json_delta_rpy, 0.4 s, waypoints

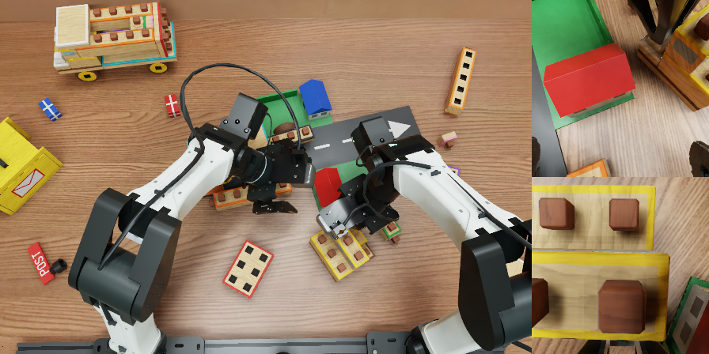R 240 -132 54, -17 23 -96, 85 53 -3, 17. L 302 -24 86, -11 -69 -71, -99 17 -1, 92. Camera 31 40 899, 34 -1 -94, -2 -100 0

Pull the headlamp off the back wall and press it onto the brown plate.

{"right": {"position": {"x": -0.3, "y": -0.2, "z": 0.0}, "rotation": {"roll": -0.4, "pitch": -0.2, "yaw": 0.0}, "grip": 0.34}, "left": {"position": {"x": -0.5, "y": -0.6, "z": 0.1}, "rotation": {"roll": 0.1, "pitch": 0.3, "yaw": 0.1}, "grip": 1.00}}
